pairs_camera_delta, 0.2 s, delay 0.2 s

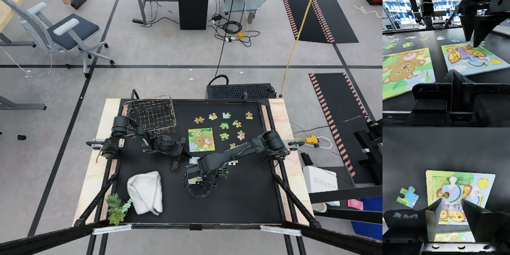R 77 245 848, -1 43 91, -100 -4 1, 39. L -9 172 907, 90 37 22, -27 88 -39, 0. Camera 910, 0 -42 -91

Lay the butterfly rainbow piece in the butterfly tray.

R: position x=-57 y=-26 z=+25 rotation rx=+0.4 ry=+1.2 rz=+1.6 grip=-3 | L: position x=-1 y=+2 z=+2 rotation rx=+0.1 ry=-0.7 rz=+0.3
